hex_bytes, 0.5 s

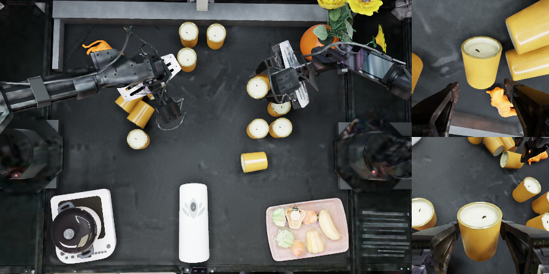R 148 739 178, -69 71 -11, -40 -25 88, 48. L -126 785 203, -11 98 15, -85 -2 -53, 54. Camera 856, 3 100 7, 100 -3 0

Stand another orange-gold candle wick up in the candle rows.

89CAD0A1B606AC0B17EA18018027D180464C7FD002
